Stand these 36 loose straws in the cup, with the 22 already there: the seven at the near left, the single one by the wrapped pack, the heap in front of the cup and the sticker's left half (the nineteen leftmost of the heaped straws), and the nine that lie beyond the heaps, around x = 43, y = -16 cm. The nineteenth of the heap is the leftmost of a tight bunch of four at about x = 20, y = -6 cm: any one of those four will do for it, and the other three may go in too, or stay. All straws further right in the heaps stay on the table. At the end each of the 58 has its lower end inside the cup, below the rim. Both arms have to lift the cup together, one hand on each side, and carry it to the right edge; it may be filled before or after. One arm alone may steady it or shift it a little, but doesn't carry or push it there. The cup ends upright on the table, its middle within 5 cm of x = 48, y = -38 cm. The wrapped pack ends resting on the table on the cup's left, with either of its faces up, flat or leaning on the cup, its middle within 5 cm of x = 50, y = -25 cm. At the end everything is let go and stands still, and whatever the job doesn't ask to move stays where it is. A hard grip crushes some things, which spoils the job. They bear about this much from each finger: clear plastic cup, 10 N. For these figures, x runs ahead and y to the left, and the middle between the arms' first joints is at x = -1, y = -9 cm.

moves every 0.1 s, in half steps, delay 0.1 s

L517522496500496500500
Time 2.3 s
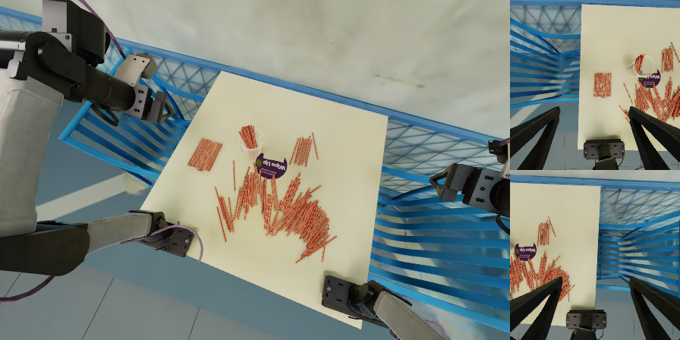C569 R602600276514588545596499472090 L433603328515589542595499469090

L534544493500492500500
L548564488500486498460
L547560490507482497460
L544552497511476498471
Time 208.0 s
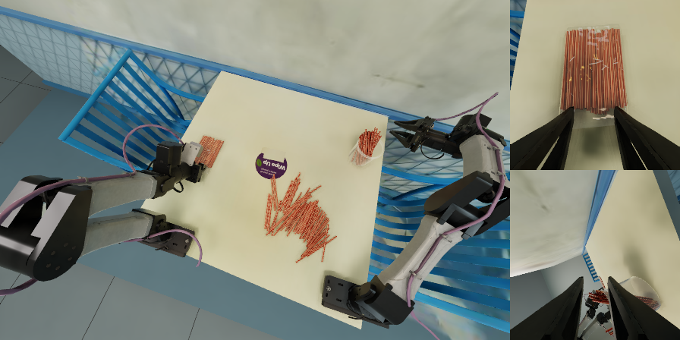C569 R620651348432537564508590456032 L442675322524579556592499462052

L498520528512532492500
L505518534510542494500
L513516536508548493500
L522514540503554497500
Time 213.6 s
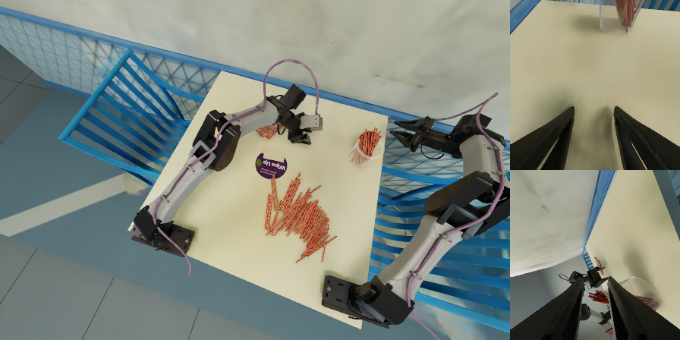C569 R620651348432537564508590456032 L553674351572568489485501401052

L478548489489496514500
L478548489489496514500
L478548487489496514500
L478548487489496514500
L478548487489498514500
L478546487489498514500
L478546487489498514500
L478546487489498514500
L478546487489498514500
L478546487489498514500
L480542489489498512500
L485528493492498508500
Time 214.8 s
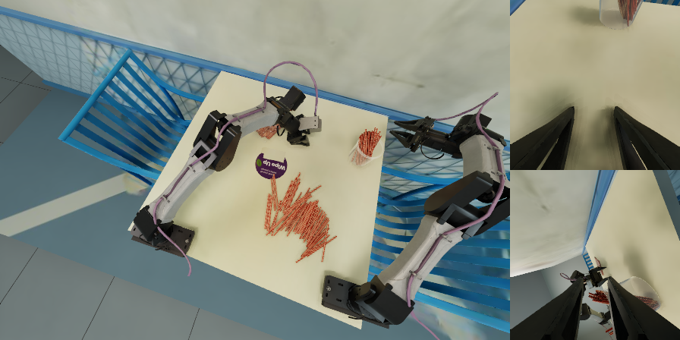C569 R620651348432537564508590456032 L552676350571570488485498401052

L485528493492498508500
L485526493492498508500
L485528493492498508500
L485528493492498507500
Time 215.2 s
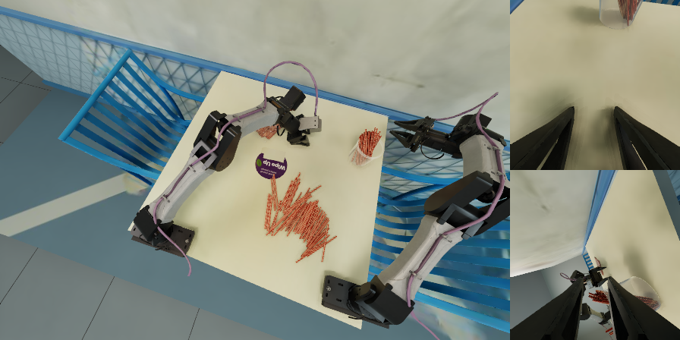C569 R620651348432537564508590456032 L552676350571570488485498401052

L485528493492498507500
L485528493494498507500
L485528493494498507500
L480498496492498507505
L478468497492498507505
L469450503494494507508
L461432508497492505505
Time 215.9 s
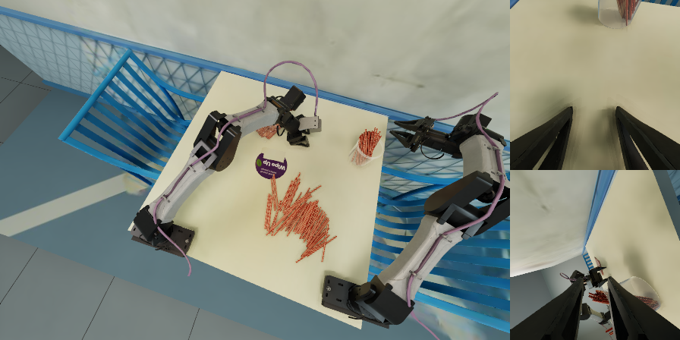C569 R620651348432537564508590456032 L551676349569571486485495401058

L441432526499482504500
L423430543502472500500
L435436545505474497500
L439440554510472492500
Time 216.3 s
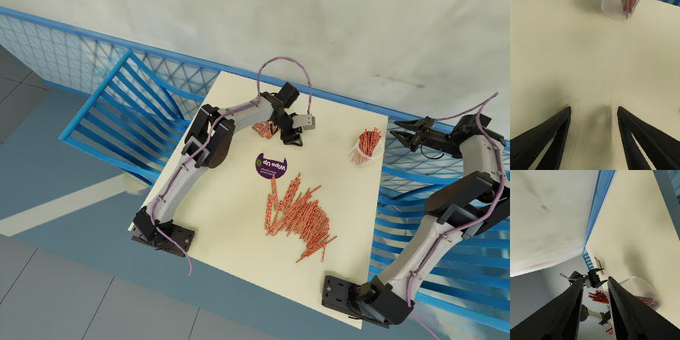C569 R620651348432537564508590456032 L542673350566574488493491401061

L441446555512470490500
L431454552510466492500
L428448560512464490500
L428442568514464491500
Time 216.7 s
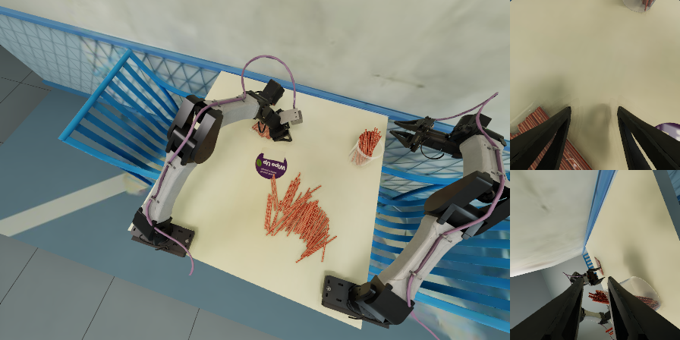C569 R620651348432537564508590456032 L529673357566575499510490401061

L433440565514466491500
L443450555514472491500
L454462541514478491500
L465470531512484492500
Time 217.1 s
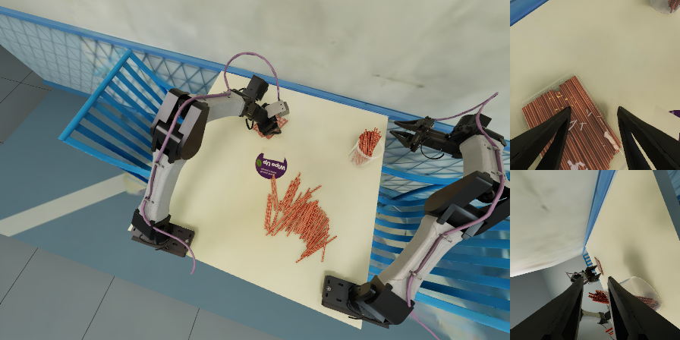C569 R620651348432537564508590456032 L519672363566574510523492403061

L471470529511488494500
L480462524512492492500
L481466520510494494500
L482470517510494494500
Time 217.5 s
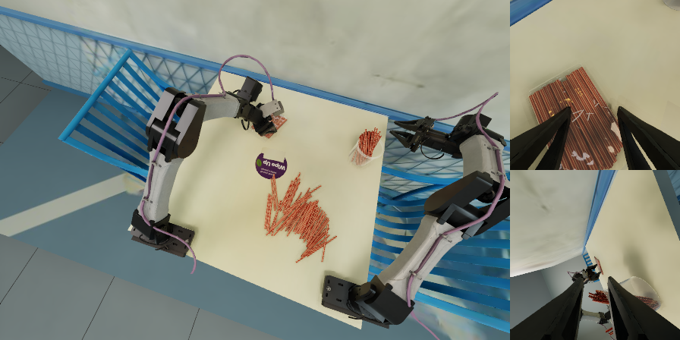C569 R620651348432537564508590456032 L515674366566574514528494404061

L482474515507496495500
L481478512507496495500
L481480510507496495500
L479484510507498497500
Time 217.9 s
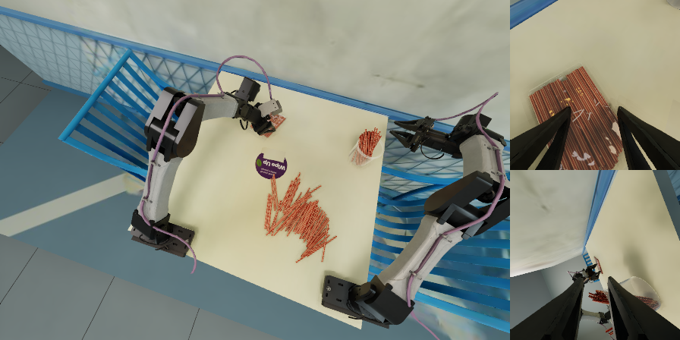C569 R620651348432537564508590456032 L514674367566573516529495404061

L482482506505498497500
L483482504
L485482503
L487482501
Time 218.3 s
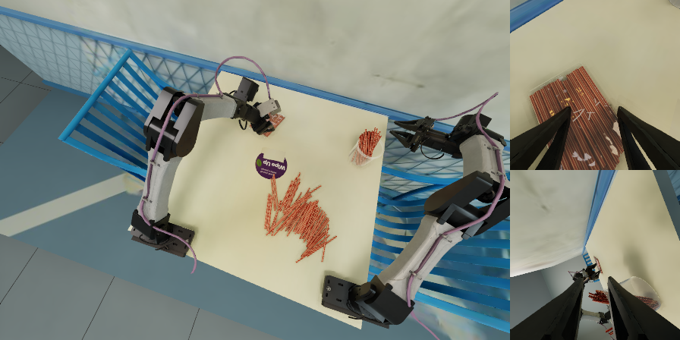C569 R620651348432537564508590456032 L513674368567572517530496405061

L488482499
L488482499
L487482501
L487482501
L487482501
L488482499
L488482499
L490482500
L490482500
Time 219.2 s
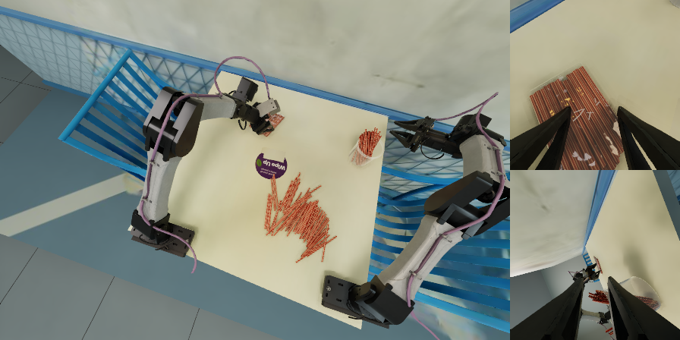C569 R620651348432537564508590456032 L513674368567572518530496405061

L492482500
L492482500
L492482498
L492482498
L492482498
L492482498
L492482500
L494484501
L498484502
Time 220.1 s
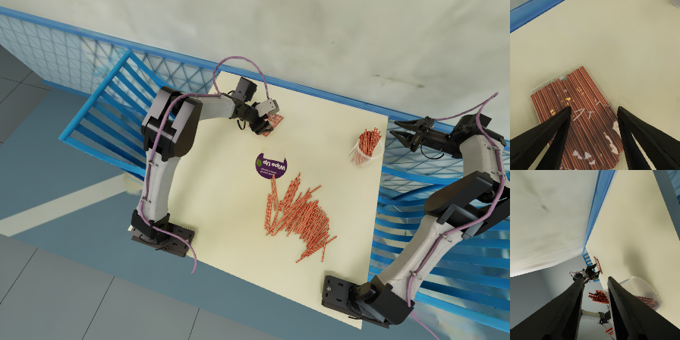C569 R620651348432537564508590456032 L512674368567572518531496405061

L502486498
L502486498
L502486498
L499484504
L498484510
L497482514
L496482518
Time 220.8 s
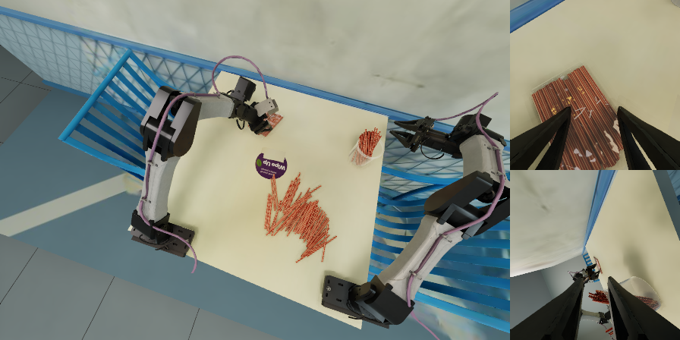C569 R620651348432537564508590456032 L511674368566573518531495405061

L497484522
L499486524
L504488521
L506494520
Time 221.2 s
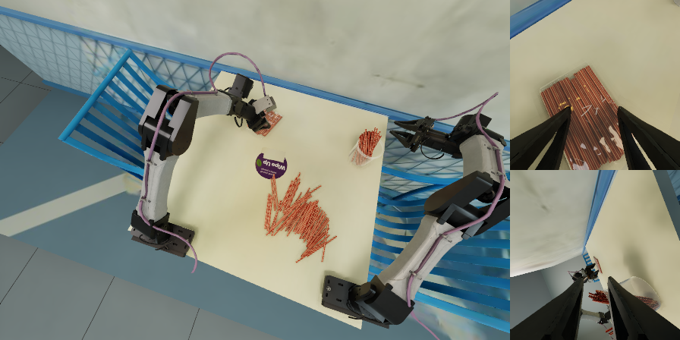C569 R620651348432537564508590456032 L509672371566573519532496405061

L505502515
L506514511
L505526507
L507530504
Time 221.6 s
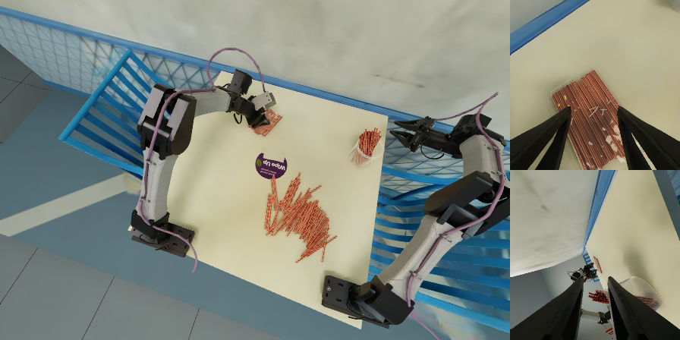C569 R620651348432537564508590456032 L508670373567572520532498405061

L508536502
L510536502
L509534504
L509536504
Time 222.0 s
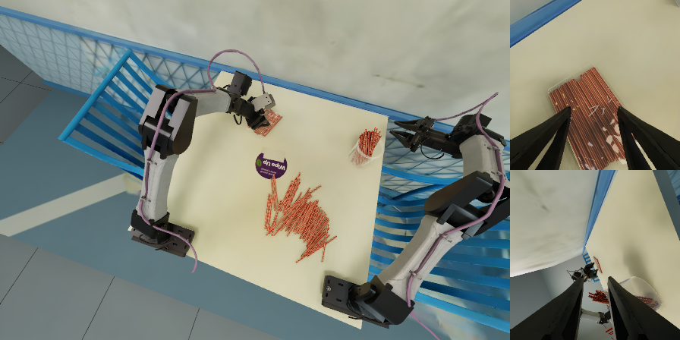C569 R620651348432537564508590456032 L508672373566572520532497405061

L509538504
L510536502
L508538502
L508540500
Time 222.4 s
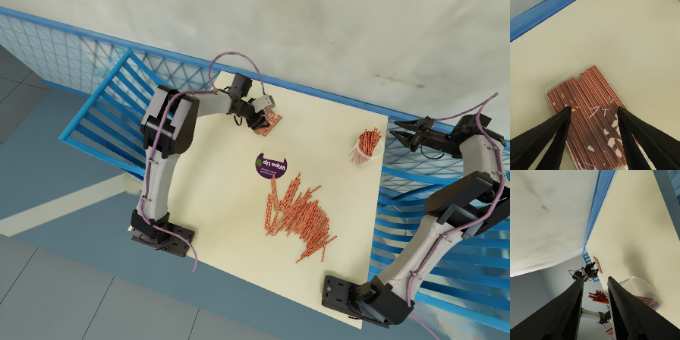C569 R620651348432537564508590456032 L508674373566572520531497405061

L506542499
L507546497
L505552495
L503552495
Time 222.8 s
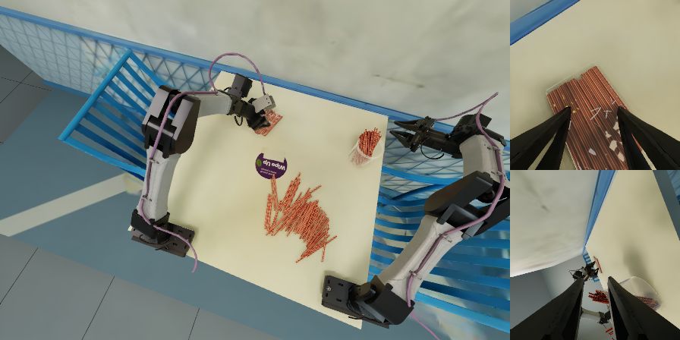C569 R620651348432537564508590456032 L509674374567571521531498405061

L502556492
L500562490493502503500
L498564489493502503500
L497568487493502505500
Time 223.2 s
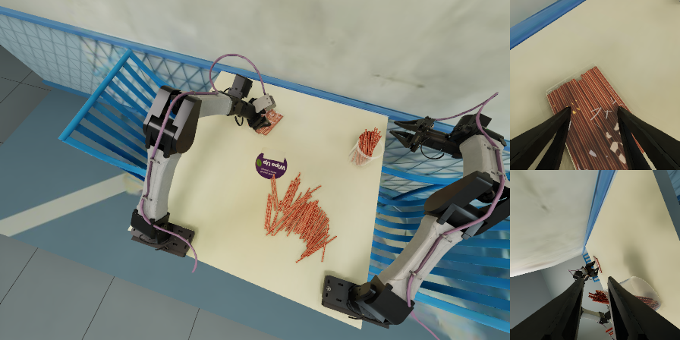C569 R620651348432537564508590456032 L510674375569569522531499405061

L500500500500500500500
L500500500
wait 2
L495518493495500503500
L490532488492498507500
L498530483492498507500
L506530481492498507500
L522530472492498507500
L535530469492498507500
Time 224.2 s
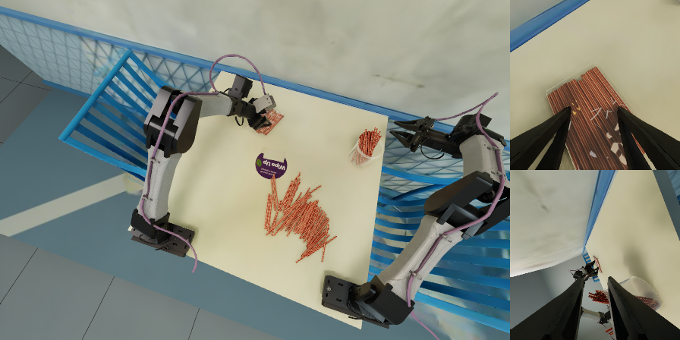C569 R620651348432537564508590456032 L510675375569569522531500405061

L560530458492498507500
L577532449492498507500
L587532447492498507500
L586532451492496507500
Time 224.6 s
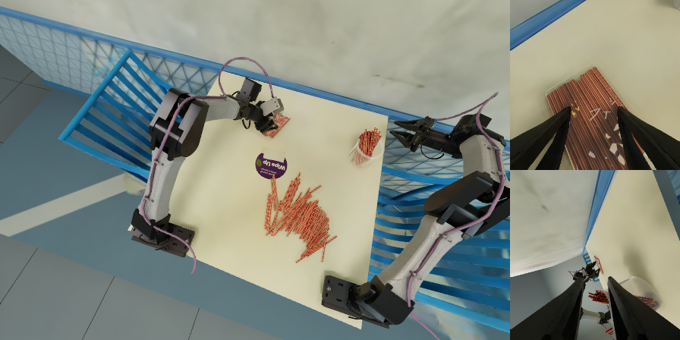C569 R620651348432537564508590456032 L519674370569569521529500404061

L560532470492494507500
L557536476492494507500
L560538478495492505500
L547538484495492505500
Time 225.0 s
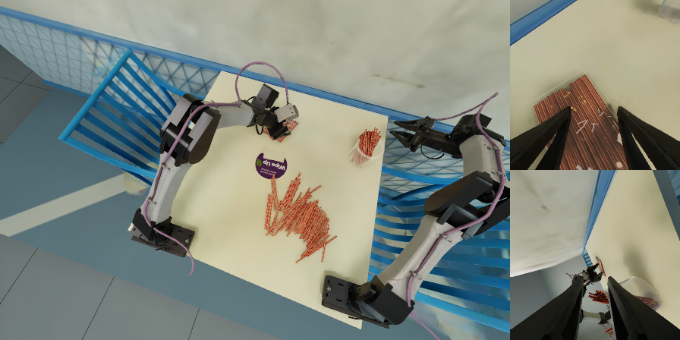C569 R620651348432537564508590456032 L531674364568570520528500404061

L557538476495494505500
L570536468495496505500
L556536477495496505500
L562538471495496505500
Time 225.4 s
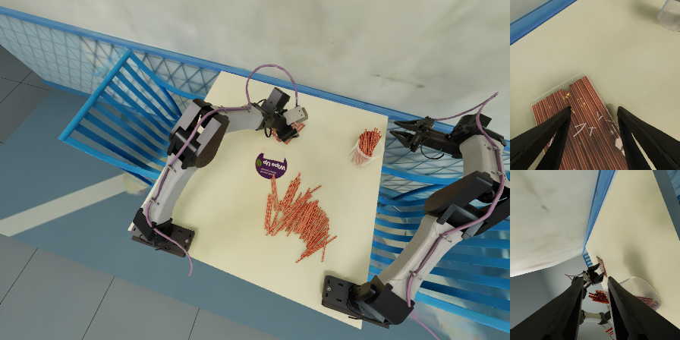C569 R620651348432537564508590456032 L540674360568570521529500404061

L564538469495494505500
L549540480495492505500
L559538472495494505500
L562540469495494505500
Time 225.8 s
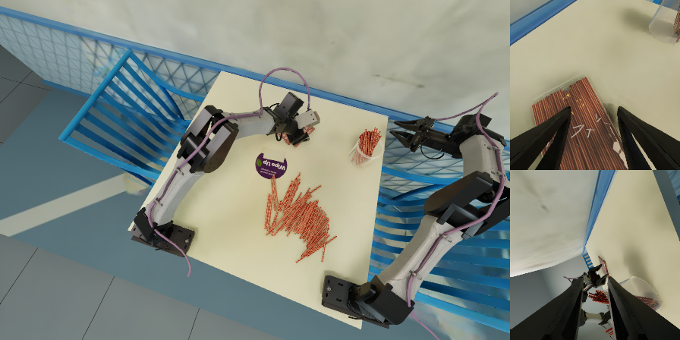C569 R620651348432537564508590456032 L550674356568571521529500404061

L550540476495494505500
L549540474495496505500
L544542475494496507500
L541540480494494507500
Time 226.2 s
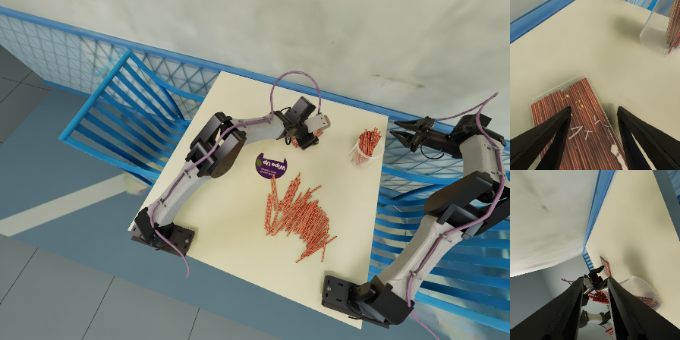C569 R620651348432537564508590456032 L558674353568570521529500404061

L535542479494494507500
L529542480494496507500
L524542483497496505500
L522542484497496505500
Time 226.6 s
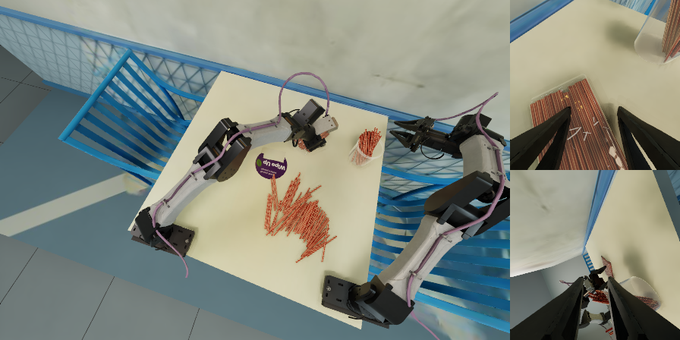C569 R620651348432537564508590456032 L564674351567571521529500404061

L515542487497496505500
L517540487497496505500
L517540487497496505500
L519540486497496505500
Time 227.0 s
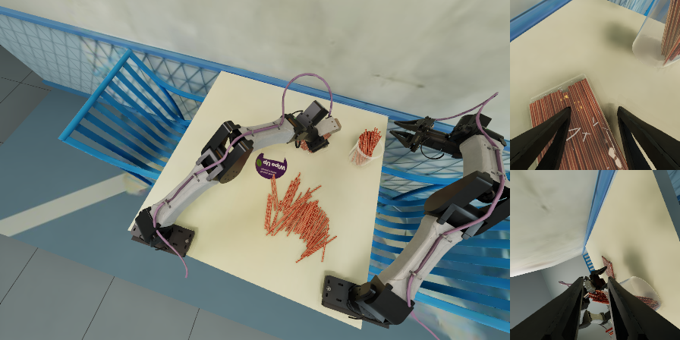C569 R620651348432537564508590456032 L566674350567571521530500405061

L519540486497498505500
L513542487497498503500
L508542490497498503500
L504542491495496503500
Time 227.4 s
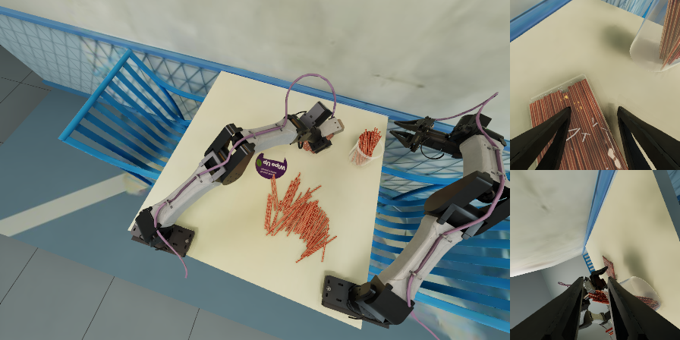C569 R620651348432537564508590456032 L568674349567571521530501404061

L504542493495496503500
L504542493497498503500
L504542493
L504542493
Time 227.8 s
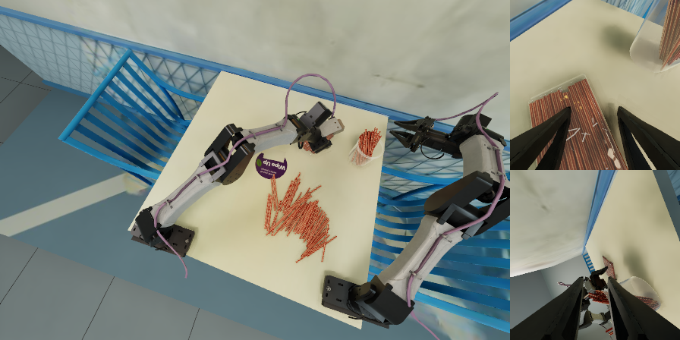C569 R620651348432537564508590456032 L568674349567571521530500405061

L504542493
L504542491
L504538493
L500536492497498505500
L498536491494498507500
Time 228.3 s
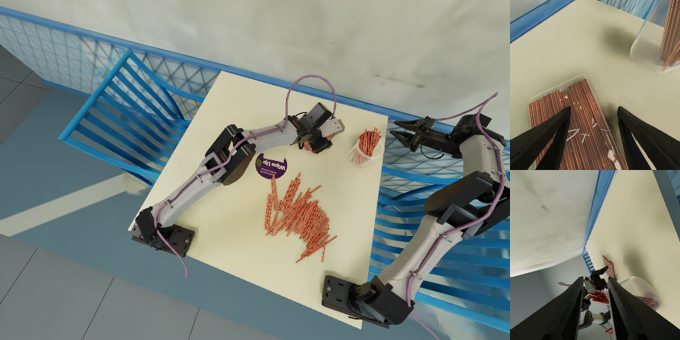C569 R620651348432537564508590456032 L569675349567570522530501405061

L496536491494498507500
L494538489494498507500
L492538488494498507500
L492538488494498507500
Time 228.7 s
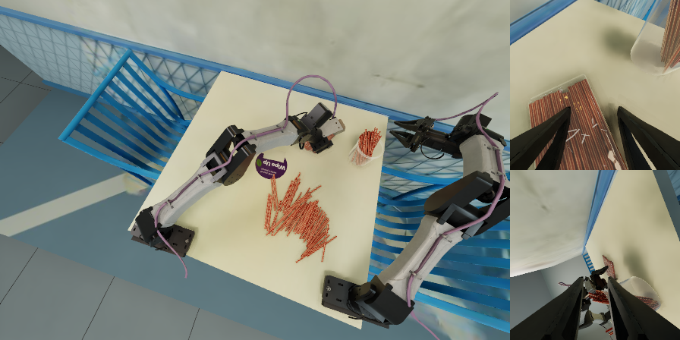C569 R620651348432537564508590456032 L569675349568570523530501405061

L492538488494498507500
L492536488494498507500
L492538488494498507500
L492536490494500507500
L492536488494500507500
L492536488494500507500
L492536488494500507500
L492536488492500507500
L492536488494500507500
L497536487494500507500
L501536484494500507500
L511534478492500507500
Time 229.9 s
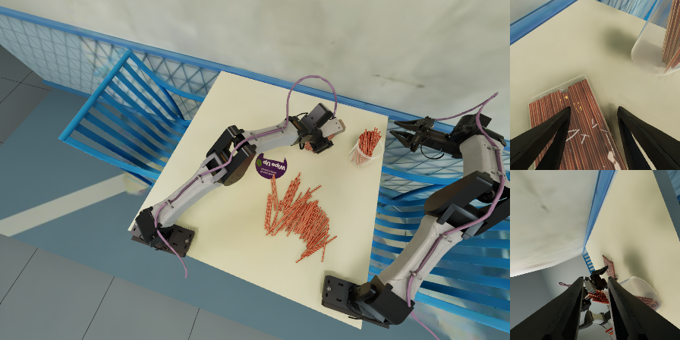C569 R620651348432537564508590456032 L570675349568570523531502405061

L516534473492500507500
L517534469492500508500
L511536468492500510500
L509536469490500510500
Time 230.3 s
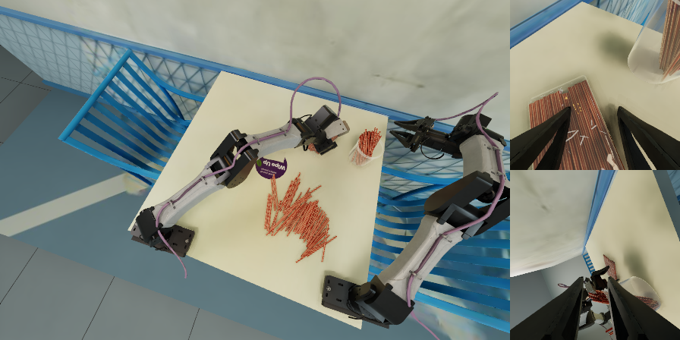C569 R620651348432537564508590456032 L574675348568569524531502405061

L499536475490500510500
L499534477490500510500
L499536475490500510500
L502536474492500510500
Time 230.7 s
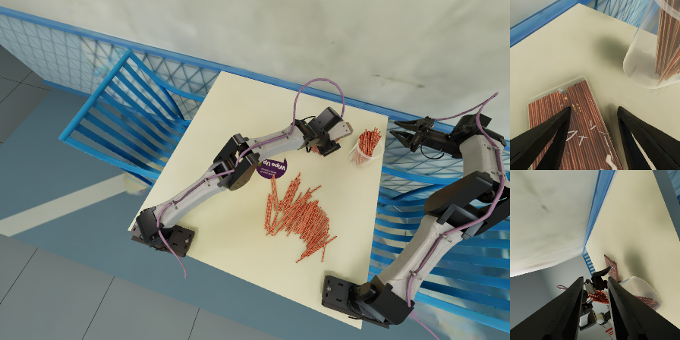C569 R620651348432537564508590456032 L576675347568569524531502405061

L502536472492500510500
L497536475492502510500
L493536478490502510500
L488536479490502510500
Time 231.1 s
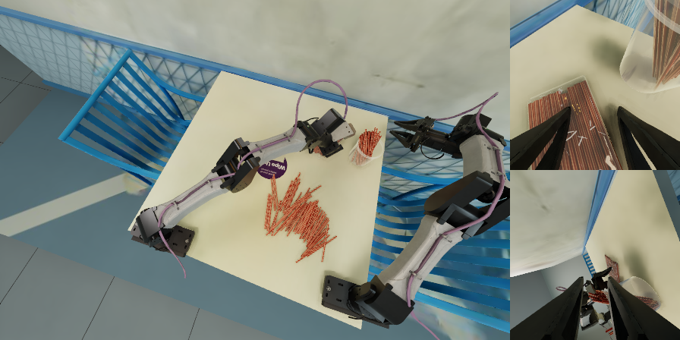C569 R620651348432537564508590456032 L578675346568569525532503405061

L488536481490502510500
L488536481490502510500
L488536481490502510500
L488534481490502510500
L488536481490502510500
L488536481490502510500
L488534481490502510500
L488536481490502510500
L488534481490502510500
L488534481490502510500
L488534481490502510500
L490534481490502510500
L490534481490502510500
L490534481490502510500
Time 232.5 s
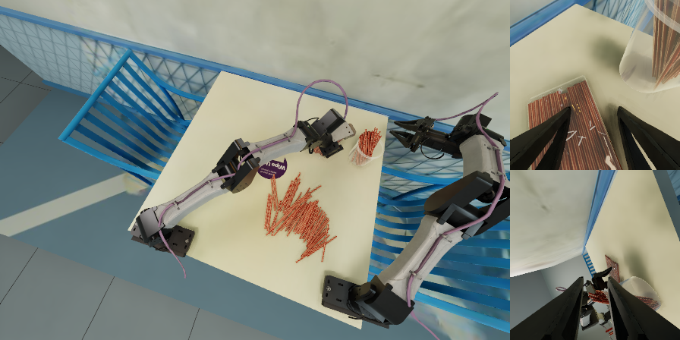C569 R620651348432537564508590456032 L578675346568569524532502405061

L489532483492502508500
L489532483492502508500
L487534483492502508500
L487532483492502508500
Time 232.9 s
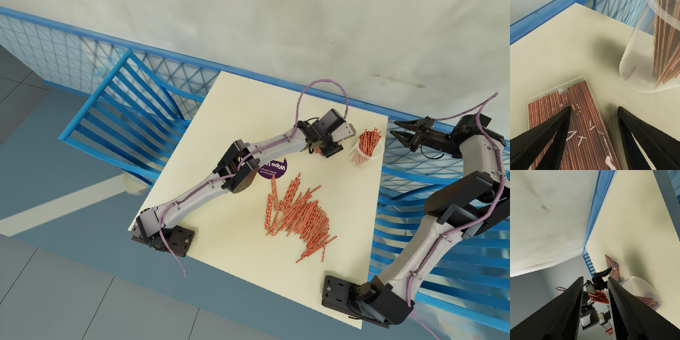C569 R620651348432537564508590456032 L578675346568569524532502405061

L487532483492502508500
L485530482490502510500
L485530482490502510500
L486530481490502510500
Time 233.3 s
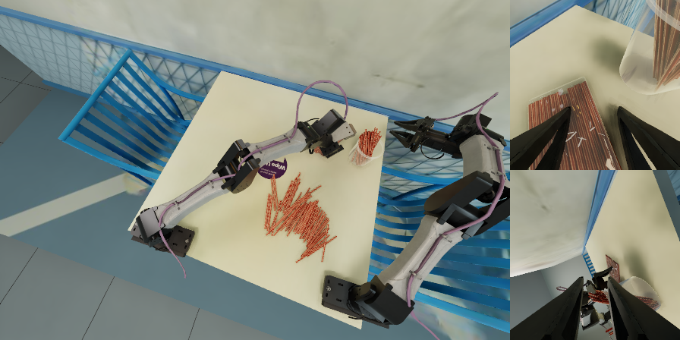C569 R620651348432537564508590456032 L579675346569568525532503405061

L487504485493496505500
L488478487494492499500
L490452492497488493500
L494428499499484487500
L486418499501484486500
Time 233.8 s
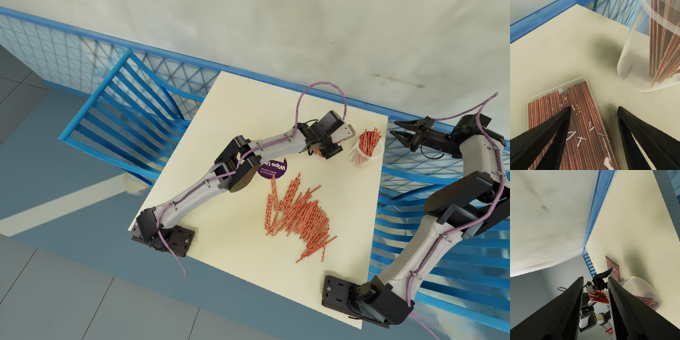C569 R620651348432537564508590456032 L577675344568569525535500406061

L478404499506486483500
L457382493508486481500
L443362490513488478500
L439340489516488475500
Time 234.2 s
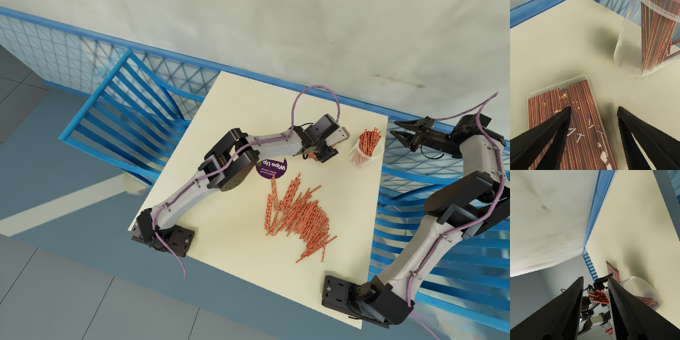C569 R620651348432537564508590456032 L569674339565571525539497408061

L472344506519490471500
L507356524521492468500
L496356520521492468500
L468368505518492473500
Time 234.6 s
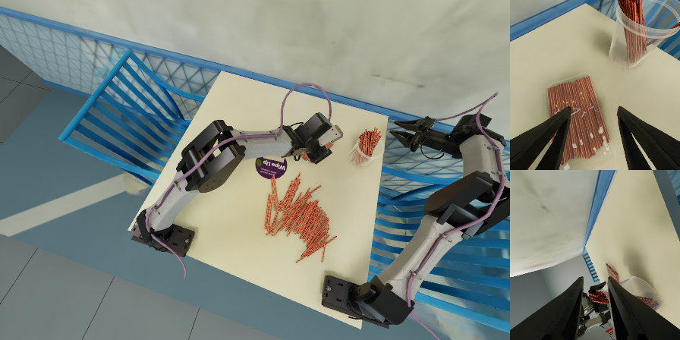C569 R620651348432537564508590456032 L561665335566570528542497409061

L451360498518492475500
L481352512521492470500
L496356520521494468500
L494376519521494472500
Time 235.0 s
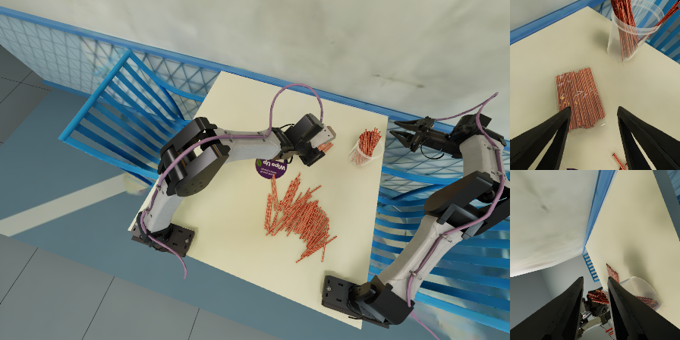C569 R620651348432537564508590456032 L553659331567568530543497410061

L492400517517494479500
L500408518516494481500
L509406523517494479500
L509408524515496479500
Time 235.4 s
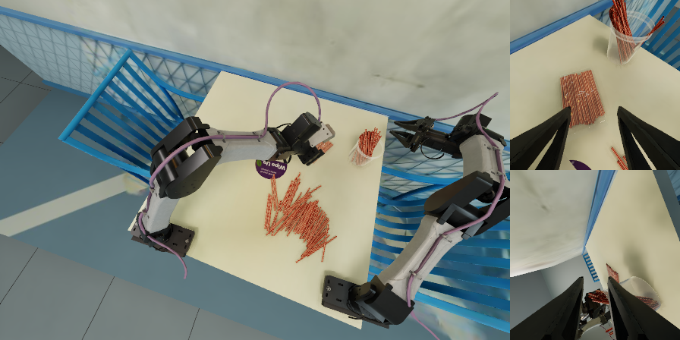C569 R620651348432537564508590456032 L551656330567567531544498410061

L509408524515496479500
L509408523515496479500
L510408521515496479500
L510408521515496479500
L510408521515496479500
L510408521515496479500
L509408523515496479500
L509408523517496479500
L509408523517498479500
L509408523517498479500
L509408523517498479500
L510408521517498479500
L510408521517498479500
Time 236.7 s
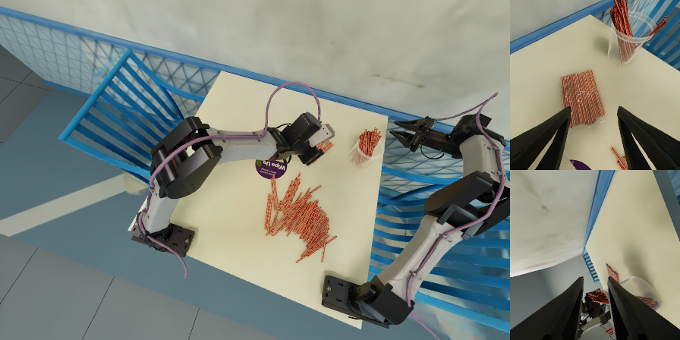C569 R620651348432537564508590456032 L551655331567567532545498411061

L510414519514498481500
L508428518512498484500
L507436516511498486500
L505438515511498486500
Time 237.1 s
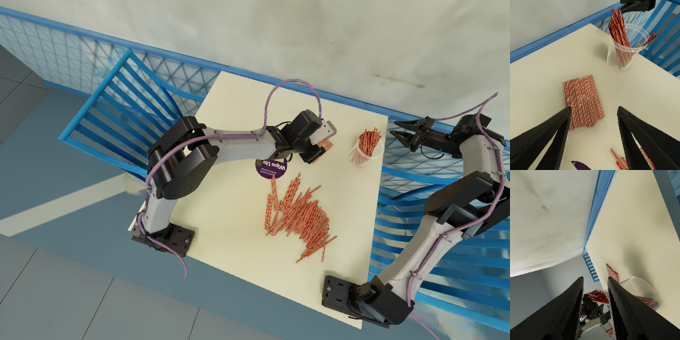C569 R620651348432537564508590456032 L552652331569564533545498410061

L505438515511498486500
L505438515511498486500
L505438515511498486500
L505438515511498486500
L505444515511498488500
L503460513508498492500
L500484508505498497500
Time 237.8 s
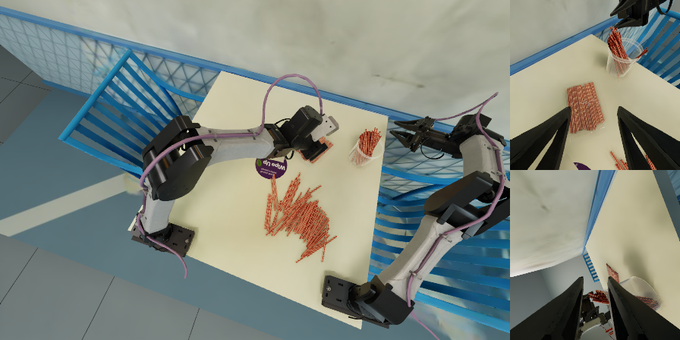C569 R620651348432537564508590456032 L553645332573559536545499411061

L499500506
L499502504
hold
L483526494497492505500
L464548488494484511500
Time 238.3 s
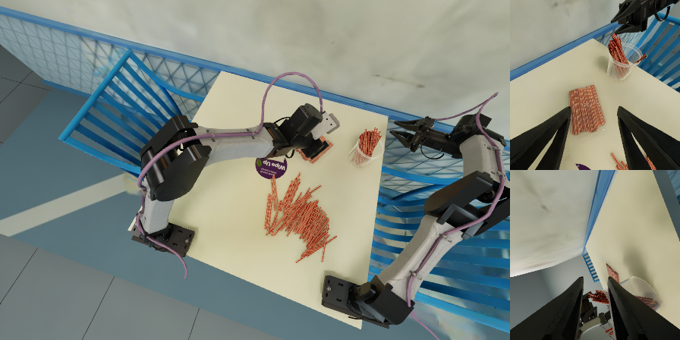C569 R620651348432537564508590456032 L553645333572558537546499411061

L462550486494484511500
L458554485491480512495
L461550481492478510495
L456554476492476510494
